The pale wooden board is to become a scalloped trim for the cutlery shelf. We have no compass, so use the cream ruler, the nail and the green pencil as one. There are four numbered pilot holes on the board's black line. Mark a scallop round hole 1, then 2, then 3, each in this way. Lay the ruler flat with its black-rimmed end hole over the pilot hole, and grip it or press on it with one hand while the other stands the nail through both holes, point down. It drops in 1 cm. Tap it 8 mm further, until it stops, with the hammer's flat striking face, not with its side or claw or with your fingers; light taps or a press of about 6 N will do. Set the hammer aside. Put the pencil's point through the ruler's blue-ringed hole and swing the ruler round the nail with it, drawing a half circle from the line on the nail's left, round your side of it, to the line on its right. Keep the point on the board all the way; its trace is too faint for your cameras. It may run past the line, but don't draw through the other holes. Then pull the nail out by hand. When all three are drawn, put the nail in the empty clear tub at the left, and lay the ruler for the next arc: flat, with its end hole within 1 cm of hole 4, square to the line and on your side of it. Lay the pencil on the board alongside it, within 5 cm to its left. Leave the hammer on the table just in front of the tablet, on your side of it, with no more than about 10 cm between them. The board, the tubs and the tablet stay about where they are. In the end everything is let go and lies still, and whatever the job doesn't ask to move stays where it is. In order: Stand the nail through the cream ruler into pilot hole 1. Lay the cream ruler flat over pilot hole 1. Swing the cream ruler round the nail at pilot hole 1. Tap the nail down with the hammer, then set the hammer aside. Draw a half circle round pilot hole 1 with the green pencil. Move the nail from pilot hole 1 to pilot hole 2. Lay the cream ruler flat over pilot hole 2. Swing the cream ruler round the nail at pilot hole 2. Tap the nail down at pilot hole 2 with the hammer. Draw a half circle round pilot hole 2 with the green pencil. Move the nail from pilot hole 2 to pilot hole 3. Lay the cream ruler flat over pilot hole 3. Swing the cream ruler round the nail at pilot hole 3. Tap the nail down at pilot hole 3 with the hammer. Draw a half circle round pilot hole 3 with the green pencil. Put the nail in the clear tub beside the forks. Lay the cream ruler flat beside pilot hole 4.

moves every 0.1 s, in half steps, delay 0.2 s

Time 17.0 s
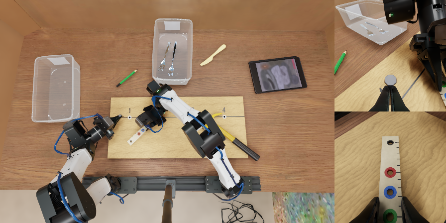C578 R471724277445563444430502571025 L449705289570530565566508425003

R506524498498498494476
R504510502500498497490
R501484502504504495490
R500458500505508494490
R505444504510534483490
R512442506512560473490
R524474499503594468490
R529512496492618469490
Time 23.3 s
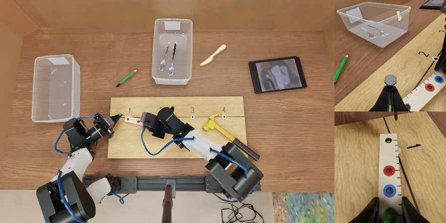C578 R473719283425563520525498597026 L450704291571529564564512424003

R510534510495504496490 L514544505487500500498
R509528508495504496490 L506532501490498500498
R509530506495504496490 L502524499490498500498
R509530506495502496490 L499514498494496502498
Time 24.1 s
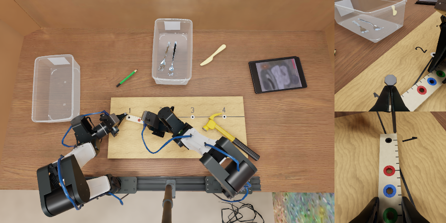C578 R474723284427565521528500596026 L453711292573532561562507422003

L500506497
L501506494
L501504494
L502504493
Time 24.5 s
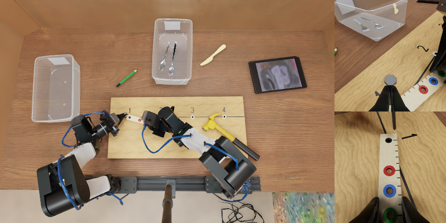C578 R474724284427565521528500596026 L453711293572533561563507423003

L501504494
L501504494
hold
hold
hold
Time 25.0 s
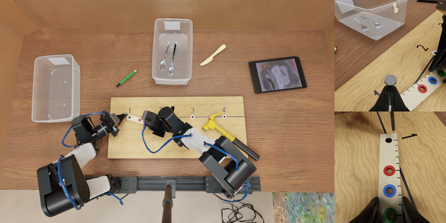C578 R474724284427565521528501596026 L453712292572533561563506423003

hold
L500502497499502498498
L502506496498502497498
L504516495494502495498
L504522492491502494498
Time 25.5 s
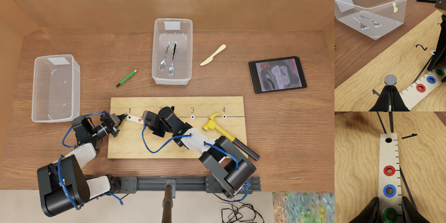C578 R474724284427565521528501596026 L453712291572534561563505423003

L506526491490502493498
L504526492490502493498
L504516495494502495498
L502510496495500496498
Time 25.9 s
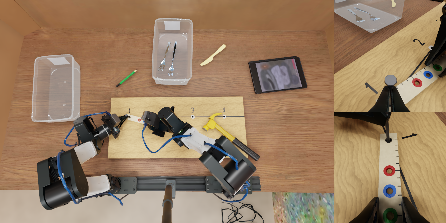C578 R474724284427565521528501596025 L453716291573535559563499422003

L503506498
L502506499
L502506499
L502506499
L502506499
L502506499
L502506499
L502506499
L502504499
L502504499
hold
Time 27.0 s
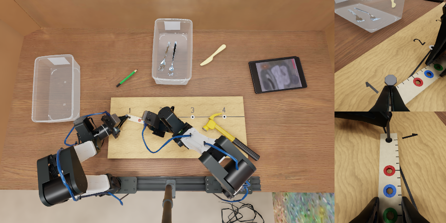C578 R474724284427565520528501596025 L453716291573534559563498422003

hold
hold
L502502499500500500528
L502502499501500502528
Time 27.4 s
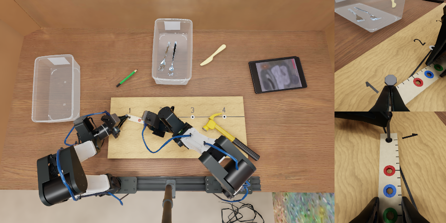C578 R474724284427565520528501596025 L453716291573534559563498423003

L500500500504500502516
L498492501507500502500
L500492503507500502500
L498492504506500501500
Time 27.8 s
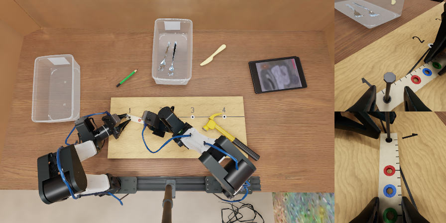C578 R474724284427565520528501596025 L454718290573536558563494423030

L498492504
L498494501
R500500503502500499525 L493490498
R500500500500500500525 L486488495
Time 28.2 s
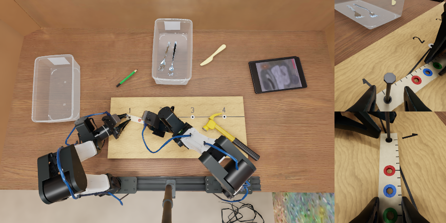C578 R474724284427565520528501596025 L454718290573535558563495423030

R513484498502500499520 L479462488
R526470498 L468436487508500504500
R571452492501504492500 L471408504501496502518
R609440489505506486500 L477396520491492502518
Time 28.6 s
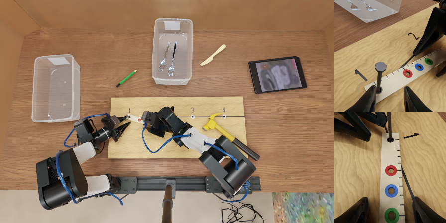C578 R475724283428566519527503596049 L453717284574539555564484425030

R640438488508506481500 L486424525458476494509
R652446489510506477500 L489458528430460490500
R663464488506508475500 L493486528405444486500
R665474487505510474500 L492498526392432486500
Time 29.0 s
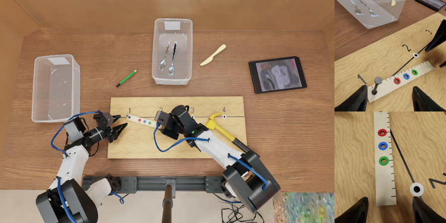C578 R498718280440577519535504594049 L452704285571546552569468434047

R666476488504514475500 L486498528394418492500
R665478487499516476500 L484498529396410498500
R665480487496522478500 L483498528401398504500
R665482487493524480500 L482500529406390511500
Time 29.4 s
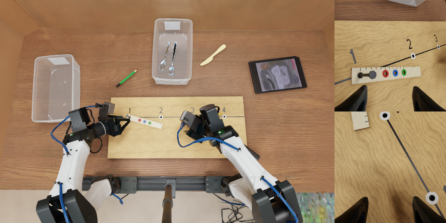C578 R528715277456588519548506587049 L455705286561570538578439486047

R642478496496522485500 L480506530416380518500
R623472508500518487500 L479508528424372525500
R576472515508508491500 L478506527440368530500
R542480516511500494500 L474502529455366536500
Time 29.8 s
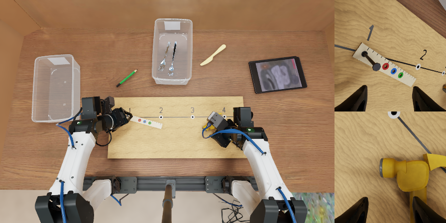C578 R552715272467593514564511576049 L456705287542587526575451544047

R514486512509496498500 L473500528471386534500
R507486512507496500500 L470496527486408531500
R502488513507496500500 L472494523494438522500
R501488512507496500500 L477492520499462516500
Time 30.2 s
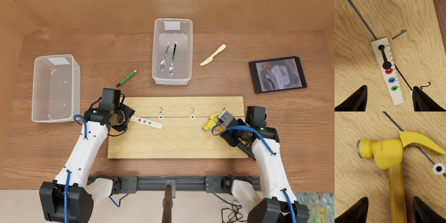C578 R560713273470594516567509574049 L456707289514598516540479589048

R501488512509498498500 L482492519503480510500
R501488512509498498500 L486492515503488508500
R501488512507498500500 L489492516503494508500
R500490507507498500500 L491490514502496506500
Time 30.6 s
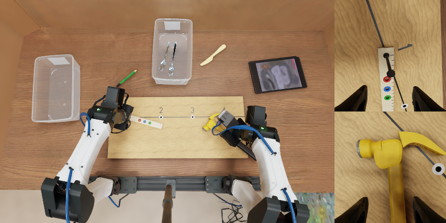C578 R560713273470594516567509574049 L455707290508598516527482595048

R499492506 L492492513502498506500
R500496503 L496496508
hold
hold
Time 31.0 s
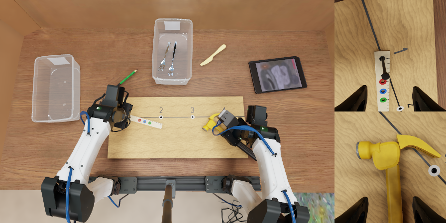C578 R560712274470594518566507575049 L454706292505598518525481595048

hold
hold
hold
hold
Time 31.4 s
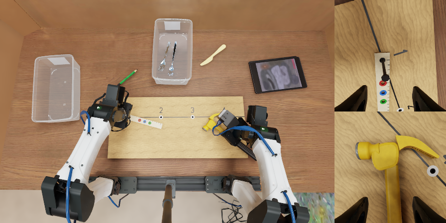C578 R560712274470594518566506575049 L453706292504598518525482595048

hold
L500510500497500500500
L500520500493500500500
L497546500486500501500
L496564501481500502500
L497570502481500502500
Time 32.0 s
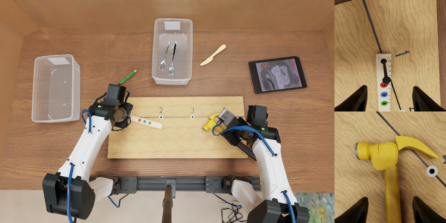C578 R560712274470594518566506575049 L453710291503599513526486596048

L497568502482498503500
L497554502488500501500
L497542502493498500500
L496532501493500500500
